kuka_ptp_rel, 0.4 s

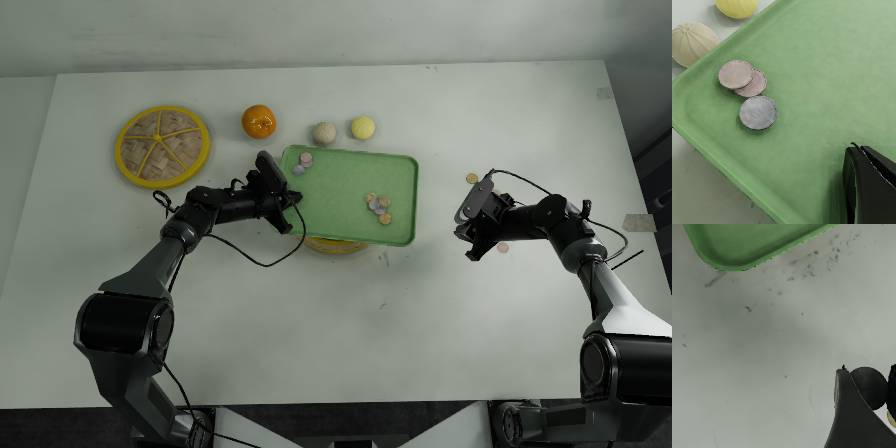R joints -4 98 -59 36 47 -82, 356 -231 83, 26 41 -87, 82 -57 -2, 23. L joints -8 111 -68 -70 39 104, 433 104 81, 38 -65 -66, -86 -51 0, 0. Camera 55 14 912, 36 1 -93, -2 -100 -2

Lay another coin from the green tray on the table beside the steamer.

R: PTP_REL {A1 -7.31, A2 0.73, A3 7.12, A4 6.28, A5 -5.06, A6 -9.59}
R: GRIP(19.9)
